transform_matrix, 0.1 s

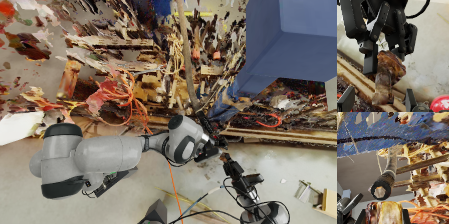R 548 -143 1151, 21 98 -1, -20 3 -98, 42. L 546 -102 1170, 36 -61 -70, -79 20 -58, 62. Camera 297 -1 2101, 18 22 -96, 78 -62 0
right matrix: 0.958 -0.196 0.209 0.548 -0.207 0.027 0.978 -0.143 -0.198 -0.980 -0.015 1.151; gripper: 0.042
left matrix: -0.493 -0.791 0.363 0.546 -0.767 0.198 -0.610 -0.102 0.410 -0.579 -0.705 1.170; gripper: 0.062

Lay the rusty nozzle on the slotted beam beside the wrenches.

right matrix: 0.962 -0.175 0.209 0.550 -0.205 0.039 0.978 -0.145 -0.179 -0.984 0.002 1.153; gripper: 0.002
left matrix: -0.488 -0.795 0.361 0.544 -0.768 0.194 -0.611 -0.102 0.416 -0.575 -0.705 1.168
